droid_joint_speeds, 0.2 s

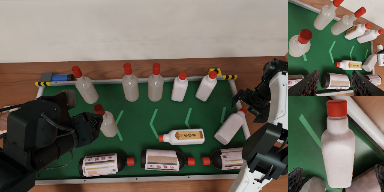R joints -25 130 124 -92 -4 19, 373 -417 139, -9 12 -99, -70 -71 -2, 90. L joints -29 68 92 -67 2 -43, 261 104 378, 65 -36 -67, 5 -86 51, 43. Camera 78 -37 843, 48 1 -88, -1 -100 -2

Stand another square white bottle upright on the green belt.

[0.02, 0.01, -0.33, 0.20, 0.00, 0.02, 0.05, 0.00, 0.00, 0.00, 0.00, 0.00, 0.00, 0.54]
